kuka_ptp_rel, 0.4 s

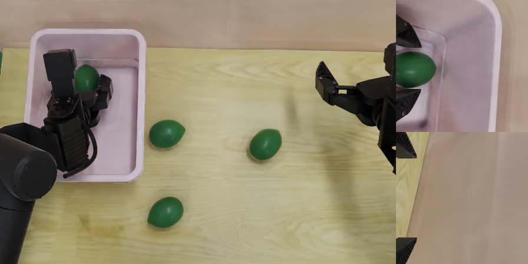R joints 0 -18 -9 -142 -48 83 -23, 477 -228 190, 79 12 -60, 16 -99 1, 108. L joints -7 32 -12 -110 64 56 43, 500 264 36, 65 4 -76, 6 -100 -1, 65. Camera 178 50 971, 22 -1 -98, -4 -100 0

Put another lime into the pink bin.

L: PTP_REL {A1 9.13, A2 -0.30, A3 9.16, A4 -16.97, A5 12.87, A6 5.39, A7 11.58}
L: GRIP(66.4)
